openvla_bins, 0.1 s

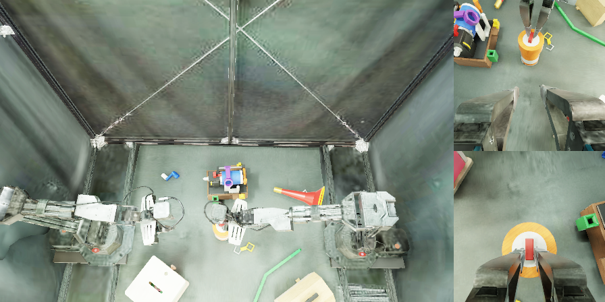R -10 269 1115, -51 30 81, 18 -88 44, 10. L -179 237 1018, 64 28 72, 14 88 -46, 25. Camera 1245, 1 -45 -89

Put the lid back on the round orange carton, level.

128 128 128 128 128 128 0 128 128 128 128 128 128 125
